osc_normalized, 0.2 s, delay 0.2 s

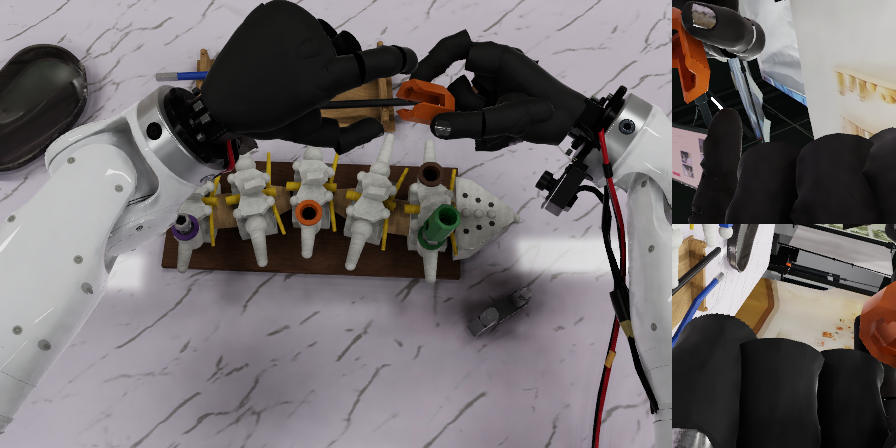R 436 -71 224, -32 90 30, -86 -41 32, 30, tips -18 -121 209, -9 -157 202, -24 -125 103, -9 -127 94, 10 -120 89. L 442 -32 248, 1 -87 -50, 51 -43 75, 45, tips -17 131 201, -7 180 194, -15 136 94, 0 136 82, 16 127 79. Camera 151 -2 700, 35 2 -93, 0 -100 -2

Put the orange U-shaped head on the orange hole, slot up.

[0.000, 0.000, 0.000, 0.000, 0.000, 0.000, 0.68, 0.000, 0.000, 0.000, 0.000, 0.000, 0.000, 0.000, 0.000, 0.000, 0.000, 0.000, 0.000, 0.000, 0.000, 0.000, 0.000, -0.060, -0.037, 0.000, 0.000, 0.000, 0.07, 0.000, 0.000, 0.000, 0.000, 0.000, 0.000, 0.000, 0.000, 0.000, 0.000, 0.000, 0.000, 0.000, 0.000, 0.000]
